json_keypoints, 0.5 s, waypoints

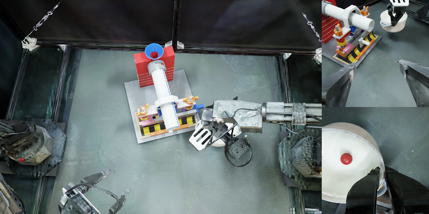R 39 -109 120, -4 -3 -100, -70 71 1, 3. L -122 139 232, 72 -62 -31, -64 -77 3, 59. Camera -180 24 943, 36 2 -93, 5 -100 0
{"right": {"points": [43.9, -105.4, 239.8, 46.9, -117.3, 119.9, 30.4, -100.7, 120.1]}, "left": {"points": [-208.6, 213.1, 270.1, -147.4, 108.8, 233.7, -96.6, 169.5, 231.2]}}

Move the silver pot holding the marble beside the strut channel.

{"right": {"points": [-39.3, -34.5, 226.9, -33.5, -39.4, 106.7, -50.2, -28.3, 107.1]}, "left": {"points": [-208.7, 213.1, 270.0, -147.7, 108.5, 233.7, -96.4, 169.8, 231.3]}}
